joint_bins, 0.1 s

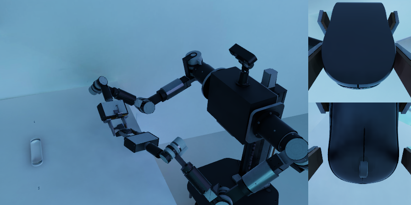R joints 166 -96 -71 -53 41 120 -85, 683 -145 188, -1 81 -58, 95 20 25, 73. L joints -134 -102 134 -90 -51 48 -147, 668 -101 214, 24 -96 -14, 95 20 25, 56. Torso joints 419. Base. Camera 1088 1098 1255, -35 -75 -56, -90 43 0

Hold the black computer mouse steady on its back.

128 130 124 128 134 127 130 255 127 131 132 128 126 124 126 172 130 128 128 128
